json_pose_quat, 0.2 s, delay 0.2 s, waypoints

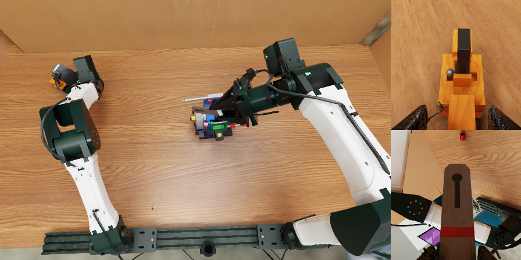R 305 -23 290, -4 87 -48, -43 -45 -78, 22. L 550 520 34, 30 82 -49, 94 -34 0, 37. Camera 62 39 785, 37 -2 -93, -3 -100 1
{"right": {"position": [0.305, -0.023, 0.290], "rotation": [0.491, -0.842, 0.181, 0.130], "gripper": 0.022}, "left": {"position": [0.550, 0.520, 0.034], "rotation": [0.290, -0.708, -0.495, -0.412], "gripper": 0.037}}

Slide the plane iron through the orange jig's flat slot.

{"right": {"rotation": [0.493, -0.842, 0.178, 0.130], "gripper": 0.000}, "left": {"position": [0.552, 0.519, 0.032], "rotation": [0.285, -0.712, -0.490, -0.414], "gripper": 0.038}}
